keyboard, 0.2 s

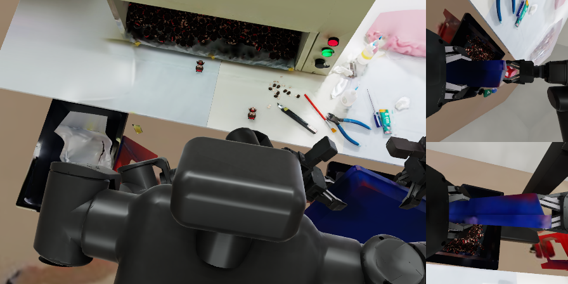R 497 1034 145, -29 78 -55, 0 57 82, 55. L 333 1036 144, 83 45 -32, -1 -57 -82, 55. Camera 1100, 0 96 27, 100 0 0

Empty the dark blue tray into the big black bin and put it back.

R> d1 f1 w1 k1 x41 L> d1 k1 q1 x41
